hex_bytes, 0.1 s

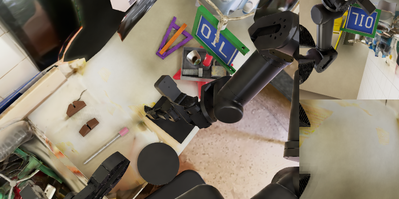R 17 1027 334, -49 77 41, 64 0 77, 73. L -62 666 80, 63 -8 77, -24 -97 10, 19. Camera 1040, 0 95 31, 100 0 0

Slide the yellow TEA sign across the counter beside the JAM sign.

7C37FE7D2800800800481800800800800800800D02
